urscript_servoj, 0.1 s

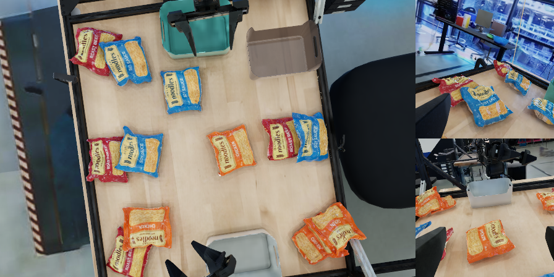R joints 27 13 9 -3 27 10, -35 -215 206, 0 99 -11, 99 -2 -12, 75. L joints 11 5 2 1 -21 -19, 102 237 194, 52 -85 -3, -80 -50 31, 80. Camera 9 -2 799, 0 -2 -100, -99 15 0
servoj([0.4701, 0.2289, 0.1594, -0.0587, 0.4742, 0.1774]) # right
rq_move(16) # right
servoj([0.2002, 0.0897, 0.0393, 0.0187, -0.3610, -0.3395]) # left
rq_move(0) # left

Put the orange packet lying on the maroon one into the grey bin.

servoj([0.5924, 0.3378, 0.2179, -0.1014, 0.5842, 0.2428]) # right
rq_move(19) # right
servoj([0.2056, 0.1207, 0.0563, 0.0024, -0.3810, -0.4129]) # left
